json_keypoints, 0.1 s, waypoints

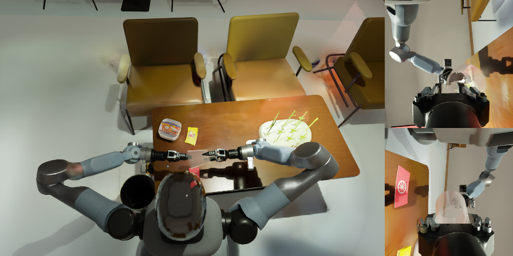R 340 -103 167, -4 98 -18, -7 18 98, 76. L 328 -26 194, -5 -100 2, 10 -3 -100, 34. Camera -95 -15 1231, 50 -2 -87, -1 -100 2
{"right": {"points": [344.2, -220.8, 188.2, 342.8, -111.3, 119.6, 336.4, -94.4, 213.9]}, "left": {"points": [333.6, 93.8, 191.1, 330.3, -26.8, 167.0, 325.1, -25.2, 221.2]}}

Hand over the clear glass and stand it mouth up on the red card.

{"right": {"points": [344.3, -220.7, 188.7, 342.3, -109.9, 127.6, 336.8, -95.7, 206.6]}, "left": {"points": [331.6, 88.7, 193.1, 328.9, -31.7, 168.3, 323.6, -30.6, 221.7]}}
